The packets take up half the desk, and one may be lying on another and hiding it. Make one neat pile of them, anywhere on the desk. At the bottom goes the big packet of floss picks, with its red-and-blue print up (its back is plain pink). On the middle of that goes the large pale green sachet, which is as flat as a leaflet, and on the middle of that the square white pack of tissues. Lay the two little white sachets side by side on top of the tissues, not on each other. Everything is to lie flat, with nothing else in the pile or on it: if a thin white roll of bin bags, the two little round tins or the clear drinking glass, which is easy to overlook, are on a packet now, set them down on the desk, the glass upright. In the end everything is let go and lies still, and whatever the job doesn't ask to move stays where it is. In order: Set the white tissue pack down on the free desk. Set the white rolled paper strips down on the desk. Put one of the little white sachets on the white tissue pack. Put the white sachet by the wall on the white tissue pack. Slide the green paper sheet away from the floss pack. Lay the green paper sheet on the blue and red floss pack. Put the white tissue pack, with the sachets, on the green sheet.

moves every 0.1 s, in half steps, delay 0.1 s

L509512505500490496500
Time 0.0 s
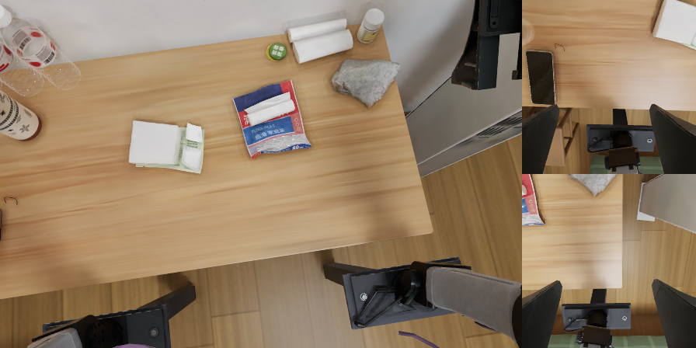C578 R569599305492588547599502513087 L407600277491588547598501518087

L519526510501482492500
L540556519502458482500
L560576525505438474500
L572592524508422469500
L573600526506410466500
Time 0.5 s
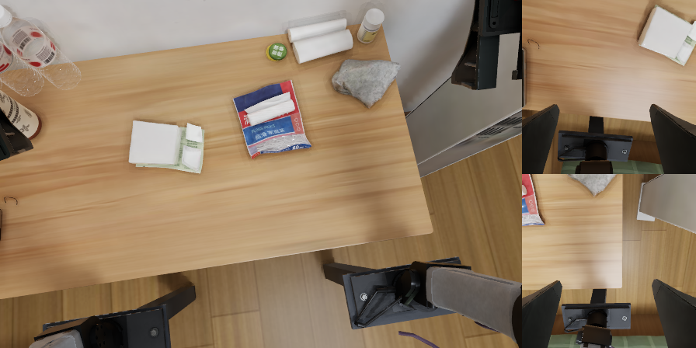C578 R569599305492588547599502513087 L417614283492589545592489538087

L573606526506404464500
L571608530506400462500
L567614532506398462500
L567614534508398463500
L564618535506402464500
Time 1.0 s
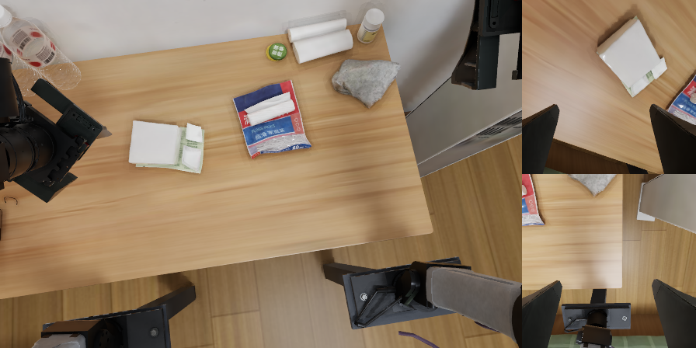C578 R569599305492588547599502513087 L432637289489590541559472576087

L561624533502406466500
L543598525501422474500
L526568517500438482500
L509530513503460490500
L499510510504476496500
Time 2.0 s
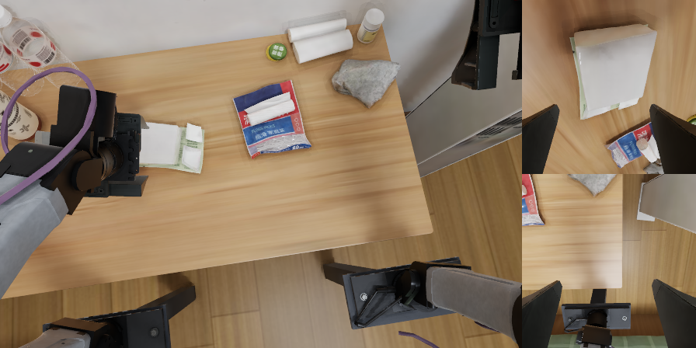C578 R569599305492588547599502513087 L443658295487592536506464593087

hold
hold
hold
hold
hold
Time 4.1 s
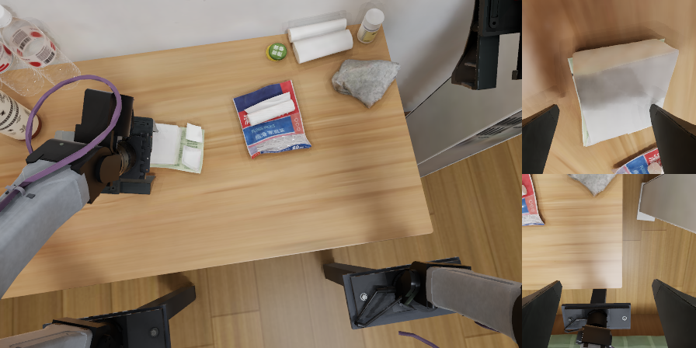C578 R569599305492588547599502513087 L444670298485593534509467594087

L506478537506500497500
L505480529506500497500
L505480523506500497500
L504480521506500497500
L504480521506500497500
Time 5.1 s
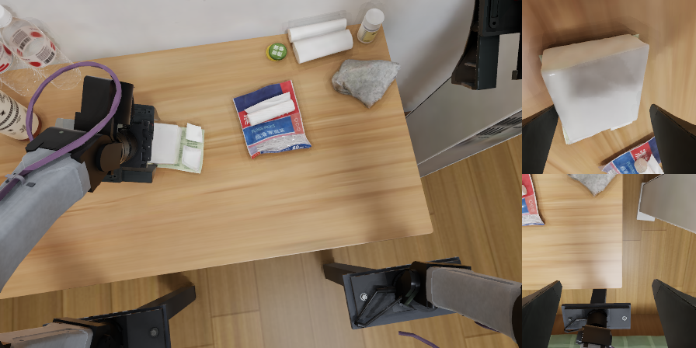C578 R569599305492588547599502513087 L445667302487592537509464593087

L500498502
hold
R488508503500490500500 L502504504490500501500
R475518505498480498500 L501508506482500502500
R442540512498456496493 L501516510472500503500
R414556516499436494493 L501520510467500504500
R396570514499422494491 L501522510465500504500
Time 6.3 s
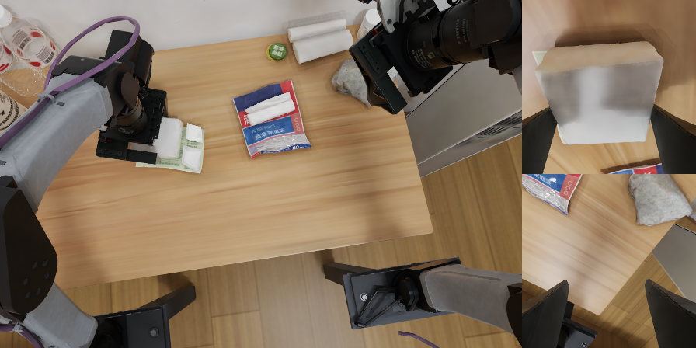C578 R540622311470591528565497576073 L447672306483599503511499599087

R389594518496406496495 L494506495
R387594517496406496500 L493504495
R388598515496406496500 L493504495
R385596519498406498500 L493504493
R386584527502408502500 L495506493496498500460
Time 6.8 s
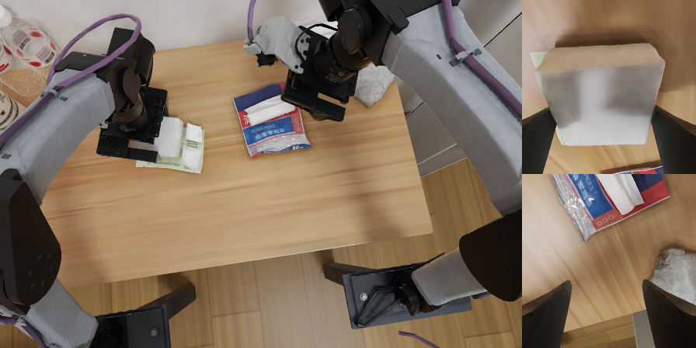C578 R519646313468595501511503599068 L446672306483599502511499599087

R386574533506410505500 L496506496496498500460
R406552530505428507500 L496488496498500500460
R427534520505444509500 L498470496498500500460
R454508515505466509500 L493444495500500500460
R471494511503480508500 L490424499
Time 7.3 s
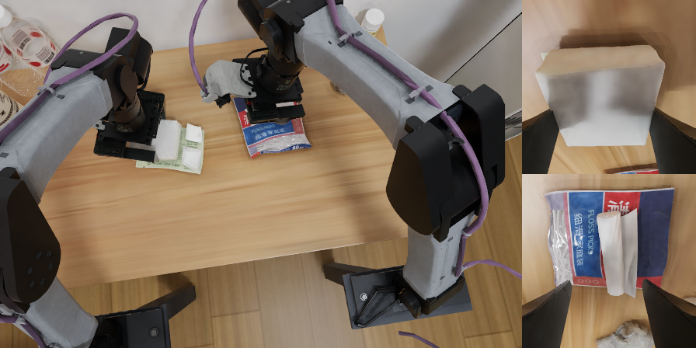C578 R504659317471595488469503595068 L446670304483598497510505599080

R479488508503490508500 L455432473508506499490
R479490506501494508500 L422442447512510497490
R481492504499496506500 L391466413510514499490
R482492502499496506500 L379492396506518501490
R486494502499496506500 L386514390502524500490
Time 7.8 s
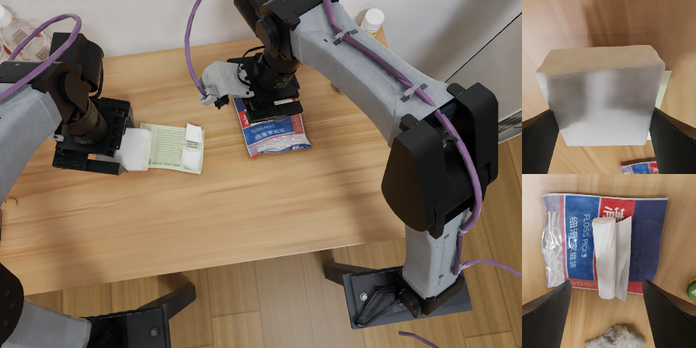C578 R503658318470595488466501594068 L428664293484599500510502600080

R490498499 L394522389500526502490
R494500499 L423518415500526500490
L451512438500524500490
L480504467502520500490
L496498481504514500490
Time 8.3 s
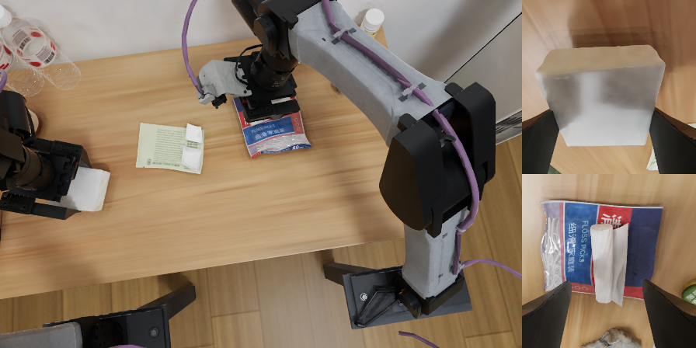C578 R501658318468594487464501593068 L411668277484599499518504598080

L503494490506510501490
L503492494506506501490
L503494492
L503494494
L502494496
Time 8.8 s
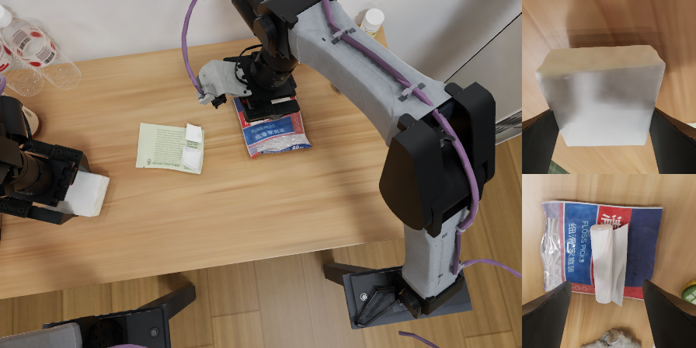C578 R501658318468594487464501593068 L412668277484599501522502598080

L500496498
hold
hold
hold
hold
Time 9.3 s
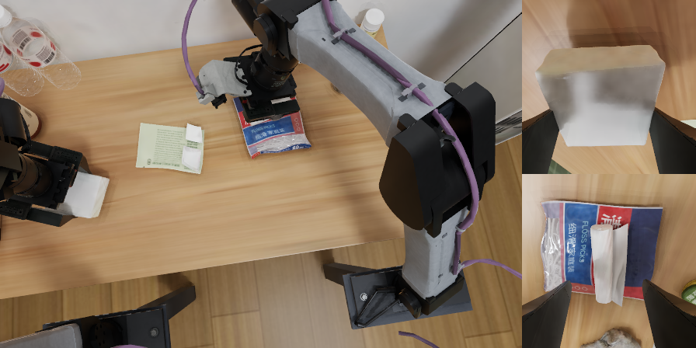C578 R501658318468594487464501593068 L412668276484599502523501597080

hold
L500508500
L500518500
L500522498
L502524496
L502524496
L503526494
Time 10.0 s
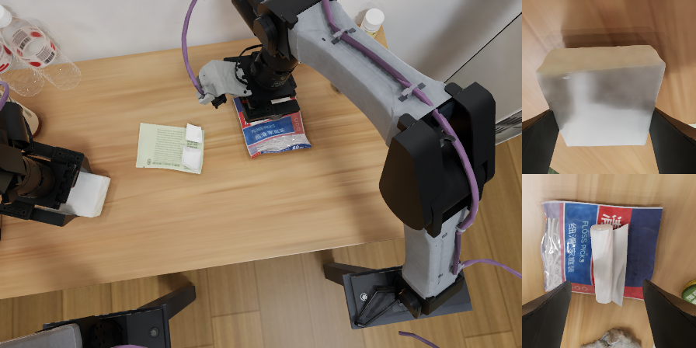C578 R501658318468594487464501593068 L411670277483598505523499597080

L503522494494500499490
L503518492492500499490
L503516494492500499490
L503516494492500499490
L503516494494500499490
L503514494494500499490
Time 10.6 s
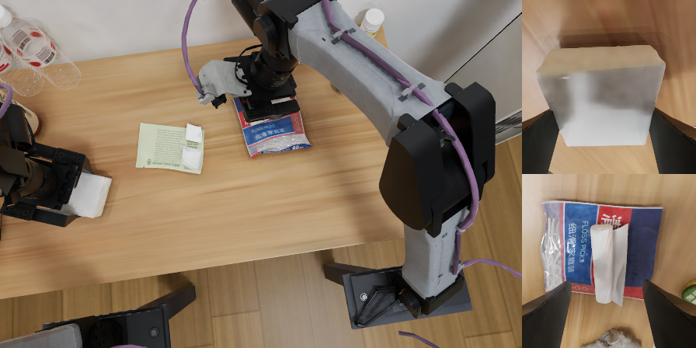C578 R501658318468594487464501593068 L412671277484599505522499597079

L502512496
L500508498
hold
hold
hold
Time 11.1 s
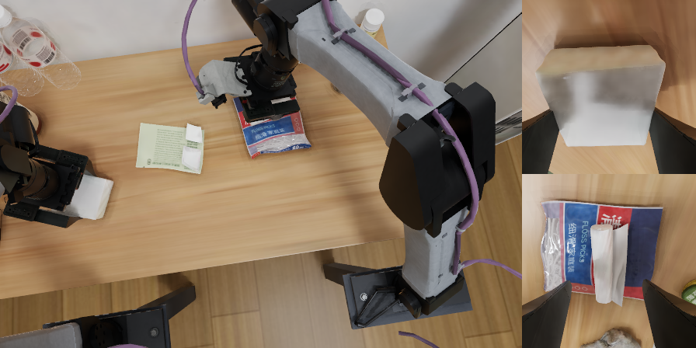C578 R501658318468594487464501593068 L412673276484599503522501597079

hold
R502512500 L498500500500498500514
R506524501 L498500500500498500509
R506538497 L500494502500500500508
R509554493 L500486504
R513560489494500495500 L497478508
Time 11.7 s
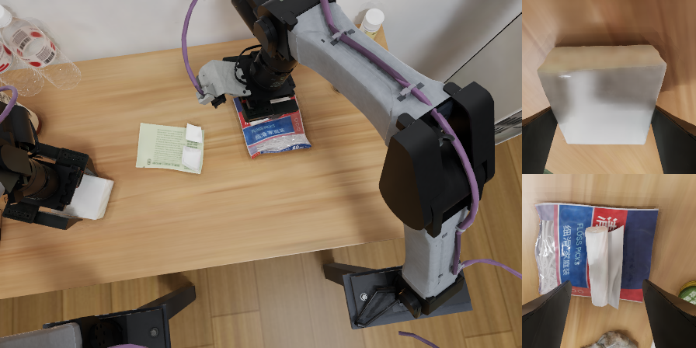C578 R501660319467594489464499593068 L412673276484599503522501597086

R514564487494500495500 L496470514
R514556487494500495500 L494464519
R514546487494500495500 L491464523506498503500
R513534489496500496500 L494470519506500503500
R511526489 L494476519506500503500
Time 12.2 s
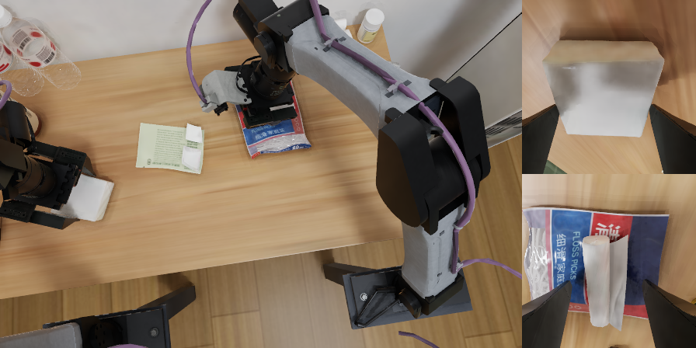C578 R501667319467594488464500593068 L412670276485599501522503597086

R511524489 L494462515506498503500
R511520489 L494446515506498503500
R511520489 L501432522508508503500
R511520489 L507424531512518503500
R509516493496500498460 L527430543514546502491
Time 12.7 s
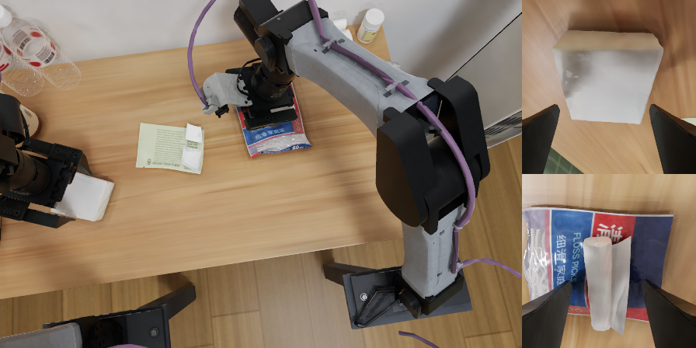C578 R502669318469594487464501593068 L412664276485599498524505597086

R504508496498500500460 L545442549512570501491
R504486498498500500460 L555458545510586499490
R502466500498500500471 L556468541506592499495
R504438500502502500480 L556478537502596496493
R503410508506506505480 L560484543502598496500
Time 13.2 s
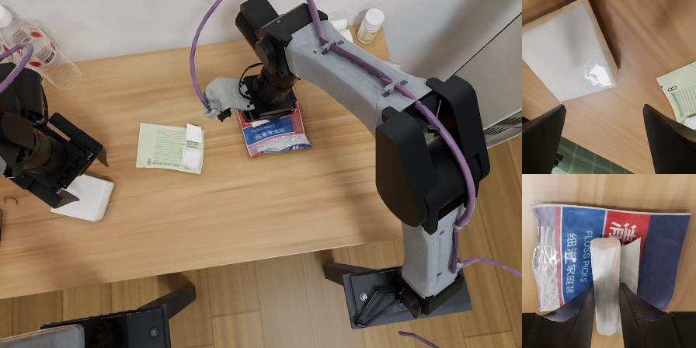C578 R504668315471594483464506593021 L422658283486599508567503574072

R538390500509526505480 L562492543502600496494
R572374488513546508490 L563494545504600496500
R614394473513572508490 L563496545505598494500
R635434461507586505490 L563498545505598494500
R647492450502594500490 L550496538505580494500
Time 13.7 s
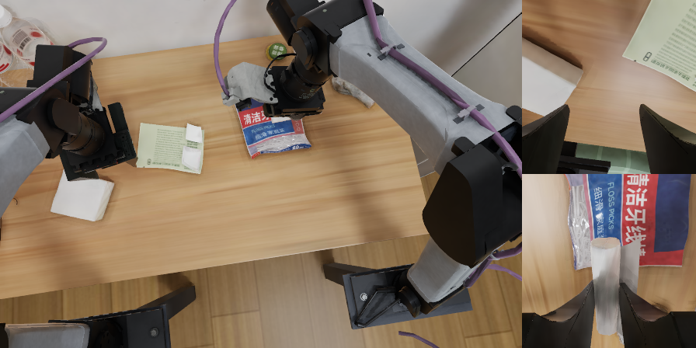C578 R519653310466594496491501600022 L433660290494599513597503523067

R649530444498596500490 L541494531505564494500
R639556445498590500490 L523490525505540494500
R626570450498584500490 L517486524505524494500
R591558462498562500490 L514486520507514495500
R561540473498546500490 L512486517507508495500
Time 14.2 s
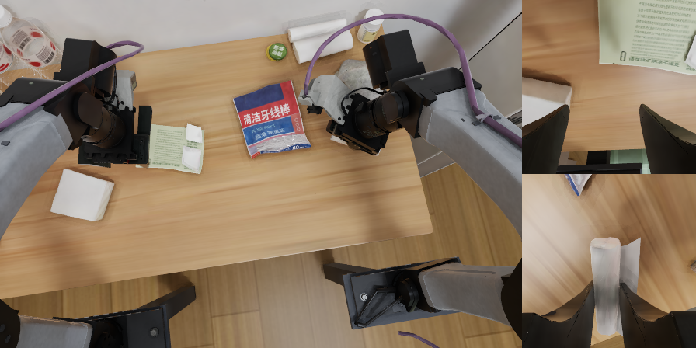C578 R547668299470595512544502590022 L437662292497599513600503499067

R529510493504526502490 L512486515505506494500
R514492502506516503490 L512486515505506494500
R505482507508510503490 L513488514505506494500
R503482508508508501490 L507494505
R503482508506506501490 L504498502
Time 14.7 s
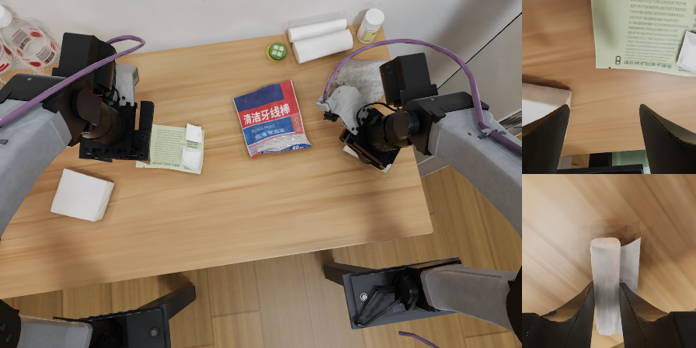C578 R550671297472595514552503585022 L438660293500599515600501496067

R503484508506506501490
R503486508506504501490
R503490506
R502494504
hold
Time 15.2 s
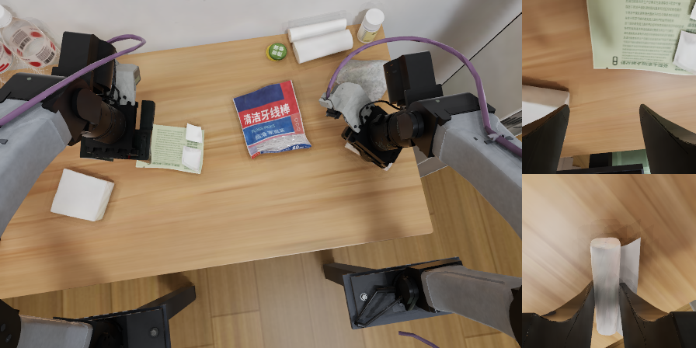C578 R550670298472594517554501584022 L438660294501599516600500495067

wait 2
R500508502
R500518502
R500526500
R501532490
R504534486492500499490
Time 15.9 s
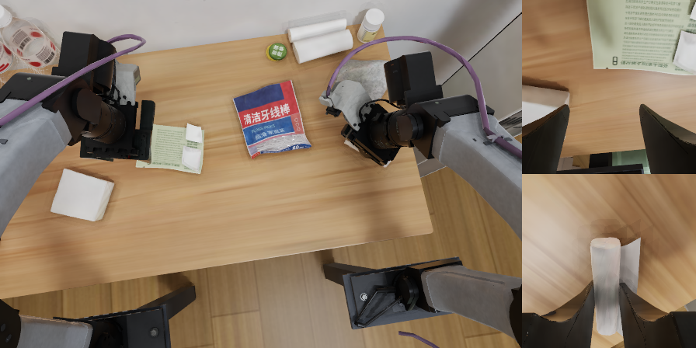C578 R550670300471593521554498584022 L438660294501599516600500495067

R504538486490500499490
R504532486492500499490
R502524486492498499490
R502518486492498499490
R501518488492498499490
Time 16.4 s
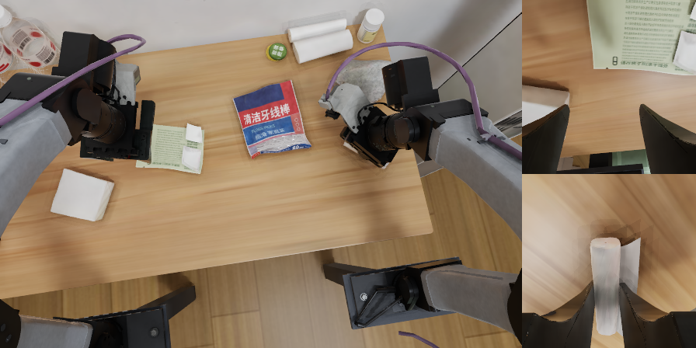C578 R550673300472594520555498584022 L438660294501599516600500495067

R501518488492498499490
R501518488492498499490
R501514490
R499508492
R498504496
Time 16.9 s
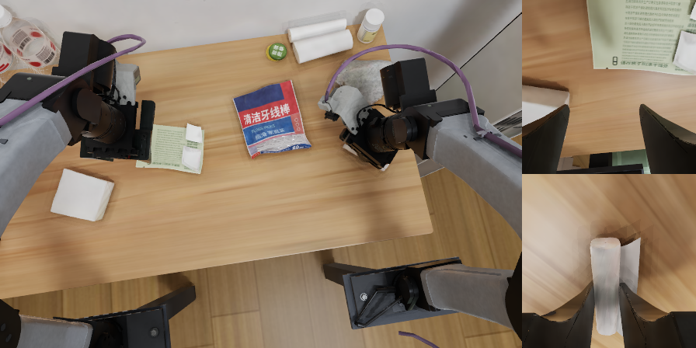C578 R550675299472594518555500584022 L438660294501599516600500495067

R498502496
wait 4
R498500500500500502540 L514498502
R498500500500500502540 L528498503
R498492502500500502531 L564504507
R500482504 L594512509
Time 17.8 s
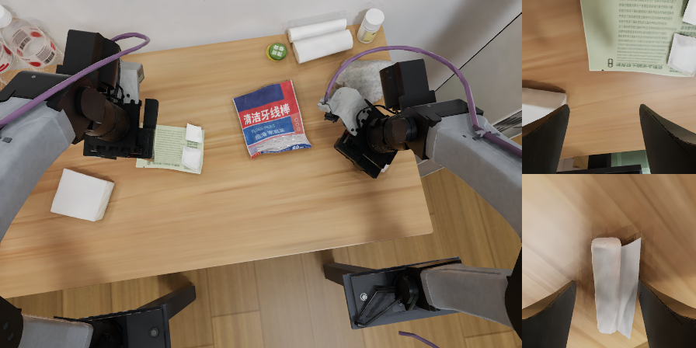C578 R550675298472594517554501584060 L443660295501599516600500494067

R499474508 L606530510
R496462520 L603542512500492502500
R494452532510500501500 L573538510500490502500
R493446540514502502500 L549528510502490502500
R494454538514502502500 L521512508504490502500
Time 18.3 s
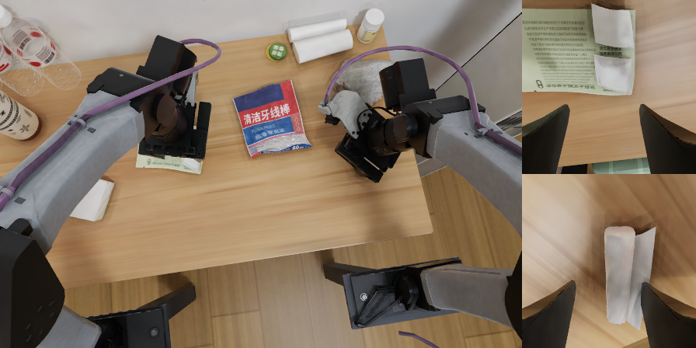C578 R551674295472595511554506584060 L462666296502599514600499491067

R494462536514502502500 L507504509504492502500
R495448530514502502500 L500500504502494502500
R495432528512502501500
R483412540522510504500
R470402553527520507500
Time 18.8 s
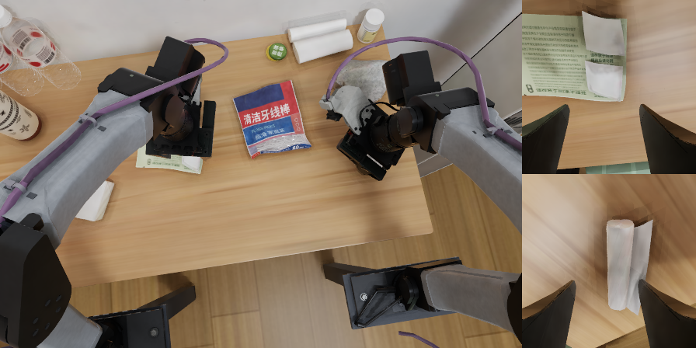C578 R551667296472595512555505584060 L463667297501599515600499495067

R444404564537546512492
R419410573544566517492
R413422573548582520491
R423432562544594523495
R433446555539600525494
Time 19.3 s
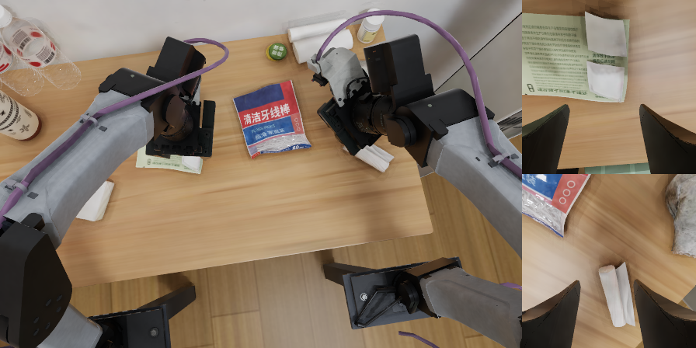C578 R534653309471584546577491563049 L463667297500599515600500496067

R440458554539604525500
R443466556541606525500
R445474560541606525500
R461470558540592521500
R469452559540576521500
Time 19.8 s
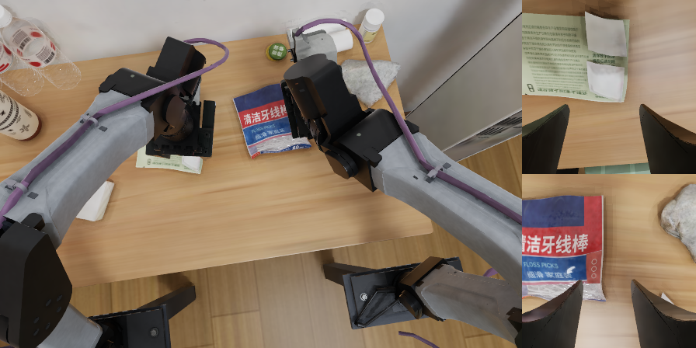C578 R520653315491571569598492520046 L463667297500599515600500496067

R486444551534552516500
R492446539529534513500
R495454530521522510500
R491458525517514508500
R487460523515510508500
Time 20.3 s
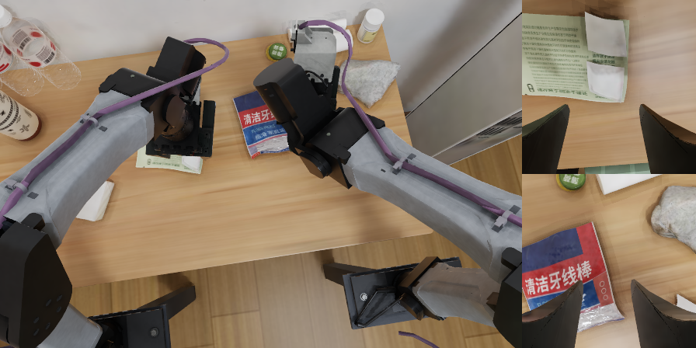C578 R519651319506564577600496495046 L463667297500599515600500496067

R488460521515508506500
R490468517511506505500
R495482509508504503500
R497490506
R498496502
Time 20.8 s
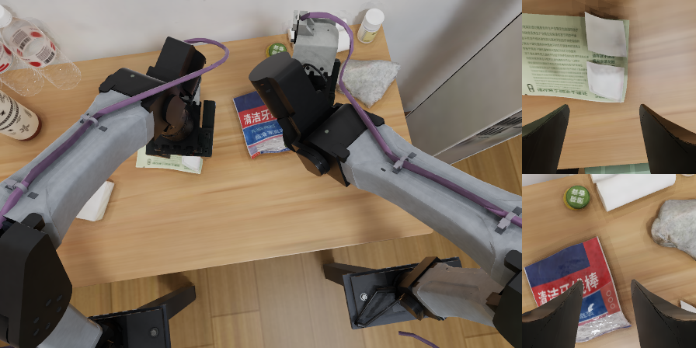C578 R517647322508559581600499491046 L463667297500599515600500496067

hold
hold
L502510502
L502520504
L502532502
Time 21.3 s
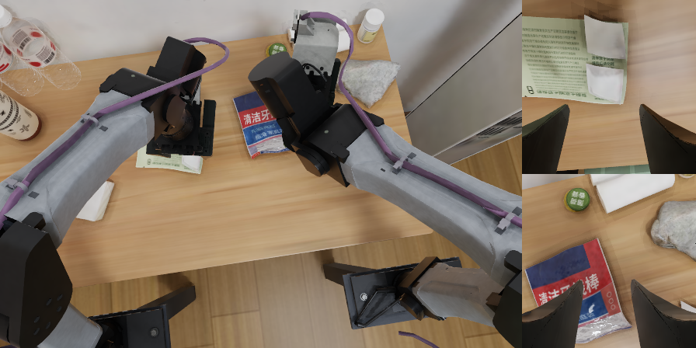C578 R517647322508558581600499491046 L463668298501599516600500496067

L498540498
L495542489
L492544481494500503500
L491540475492500503500
L491536475492500503500
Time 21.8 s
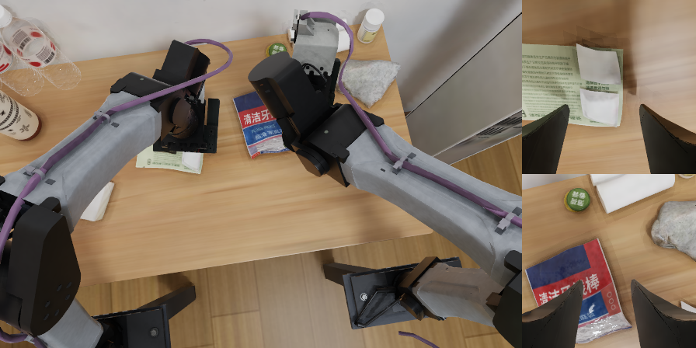C578 R517647322508558581600499491046 L464673301502598519600499496067

L491526477494500503500
L490520479494500503500
L490516479494500503500
L490514479494500503500
L490514479494500503500
L490514479494500503500
L492514479494500503460
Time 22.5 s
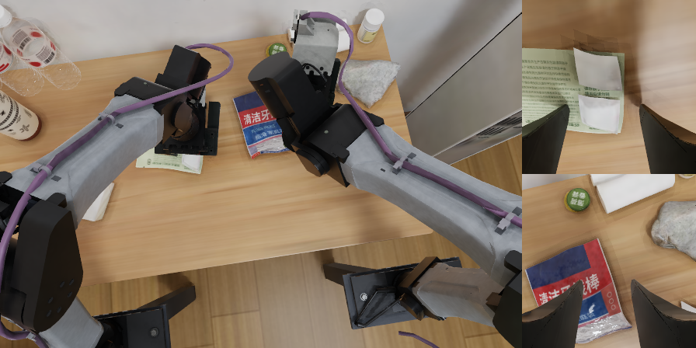C578 R517647322508558581600499491046 L464676301501598519600499495067

L492514481494500501460
L500512482492500497460
L502512482491500495465
L502512482493500495465
L504512482493500495465
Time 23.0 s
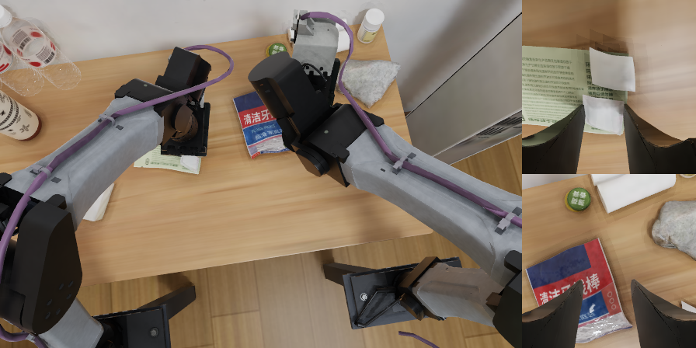C578 R517647322507558581600499491046 L463676300498598520600503495036

L504492482493500495490
L502474482490500497490
L494446481493500495490
L489420493501502494490
L451408492511508491490
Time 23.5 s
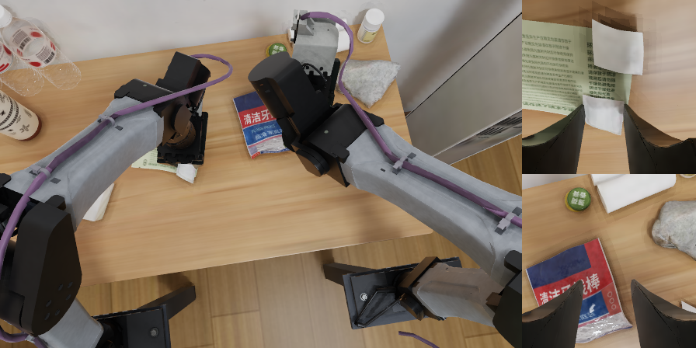C578 R517647322507558581600499491046 L461675292496600507600505495036

L409402486519512490490
L365418463517518492490
L348444442511526495490
L350466437506532497490
L356474437508536497490
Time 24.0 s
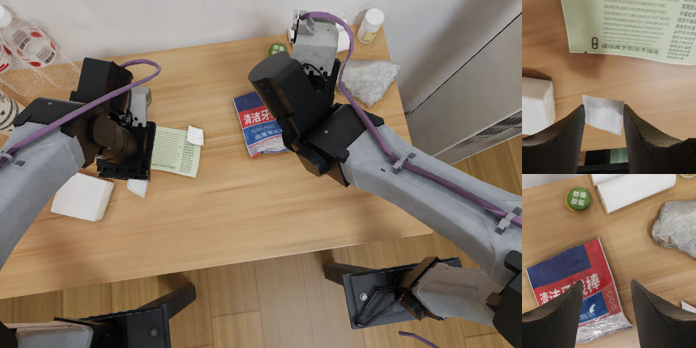C578 R517647322507558581600499491046 L435664282500599512600501492036

L391480453508534497490
L423482471510530497490
L463482492510526497490
L486480502510518497490
L497478510510512499490
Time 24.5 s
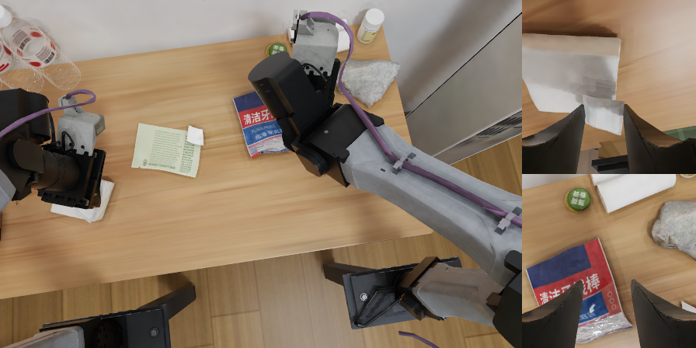C578 R517647322507558581600499491046 L419664274503599511598499479036

L499478512510506499490
L499478510510504499490
L499478510510504499490
L497480510508502499490
L497488508
